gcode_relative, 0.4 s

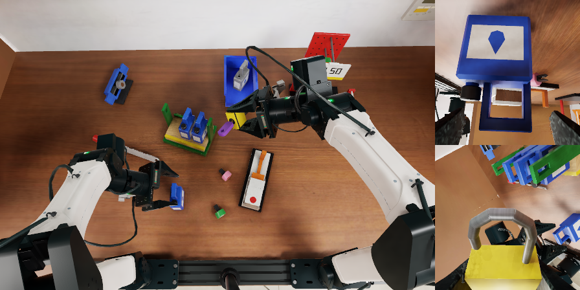R 349 -4 237, 10 90 -43, -53 -32 -78, 44. L 208 161 94, 0 -72 -70, 100 1 -1, 73. Camera 56 36 790, 37 1 -93, -1 -100 -1

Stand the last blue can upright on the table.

T1 G91 G1 X0.0 Y0.0 Z0.0 A0.0 B0.0 C0.0 S30.4
T2 G91 G1 X1.4 Y17.4 Z31.7 A1.7 B-1.7 C-1.2 S74.0
